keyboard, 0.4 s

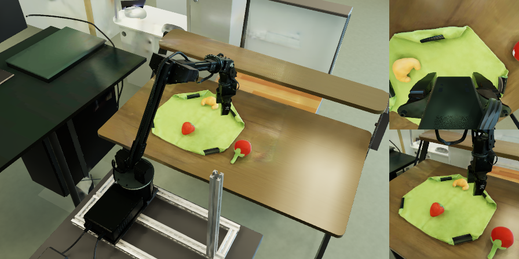R 90 775 910, -1 100 -1, 19 -1 -98, 56. Camera 858, 0 70 72, 100 0 0

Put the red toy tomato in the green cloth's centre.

> d20 r4 s51 q16
